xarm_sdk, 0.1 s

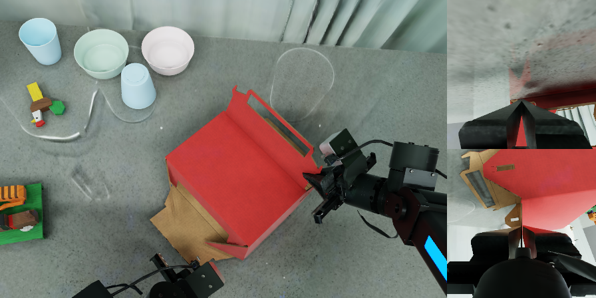R 419 -213 165, 47 59 -66, -66 73 17, 3. L 267 -33 24, 52 -58 -62, 80 58 12, 0. Camera 168 6 853, 40 -9 -91, -2 -100 8
right.set_servo_cartesian([419.2, -213.0, 165.1, 165.3, 47.2, -148.8])
right.set_gripper_position(26)
left.set_servo_cartesian([266.6, -33.1, 23.9, 168.8, 50.7, 117.4])
left.set_gripper_position(0)

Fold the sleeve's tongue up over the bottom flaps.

right.set_servo_cartesian([419.4, -213.0, 165.2, 165.2, 47.2, -148.8])
right.set_gripper_position(0)
left.set_servo_cartesian([268.2, -34.6, 25.8, 168.5, 51.1, 116.6])
